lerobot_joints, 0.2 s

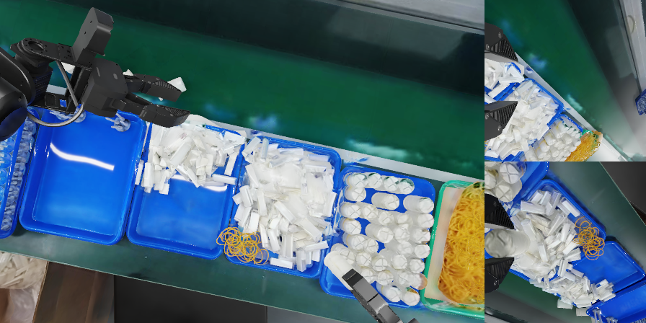R joints -39 -143 80 -127 20 -42 -5, 211 -402 262, 48 40 -78, 65 43 62, 37. L joints -89 16 -77 -54 69 62 -47, 555 -67 273, -7 -73 -68, -80 -37 48, 52. Camera 424 -180 920, 3 -1 -100, -1 -100 1
{"right_j1.pos": -39.4, "right_j2.pos": -143.4, "right_j3.pos": 80.1, "right_j4.pos": -127.4, "right_j5.pos": 19.6, "right_j6.pos": -41.7, "right_j7.pos": -4.6, "right_grip.pos": 35, "left_j1.pos": -88.6, "left_j2.pos": 16.2, "left_j3.pos": -76.7, "left_j4.pos": -54.0, "left_j5.pos": 68.8, "left_j6.pos": 61.6, "left_j7.pos": -47.2, "left_grip.pos": 48}

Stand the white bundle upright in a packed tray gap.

{"right_j1.pos": -37.4, "right_j2.pos": -145.0, "right_j3.pos": 78.9, "right_j4.pos": -125.2, "right_j5.pos": 19.2, "right_j6.pos": -43.8, "right_j7.pos": -1.2, "right_grip.pos": 25, "left_j1.pos": -89.0, "left_j2.pos": 14.6, "left_j3.pos": -79.9, "left_j4.pos": -52.4, "left_j5.pos": 63.7, "left_j6.pos": 57.8, "left_j7.pos": -47.2, "left_grip.pos": 48}
